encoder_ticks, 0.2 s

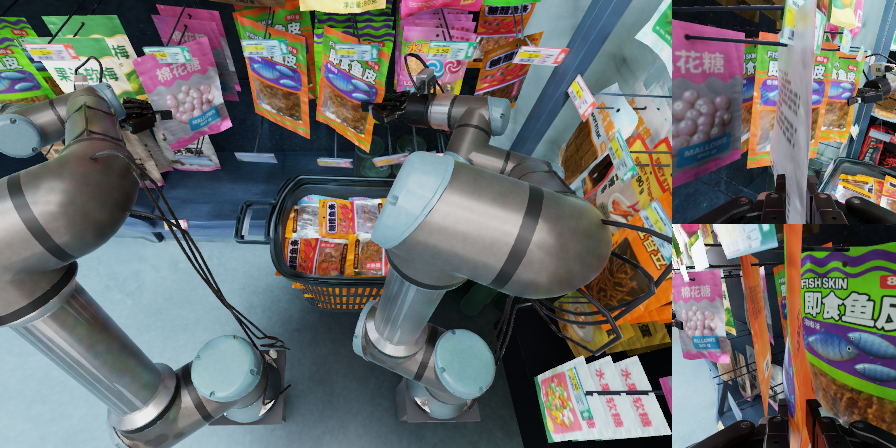R joints 65 -88 122 -144 -19 -241, 586 -71 570, 51 80 -31, 82 -56 -12, 18. L joints 122 -69 88 -84 -163 288, 562 420 573, 40 -88 -26, -89 -44 13, 18. Camera -154 24 1172, 55 -1 -84, -2 -100 0
2783,1050,3434,409,1832,-699,18,3432,1268,3046,1093,189,5326,18

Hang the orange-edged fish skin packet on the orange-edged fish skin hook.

2777,1031,3447,431,1834,-716,0,3424,1282,3033,1069,186,5302,4
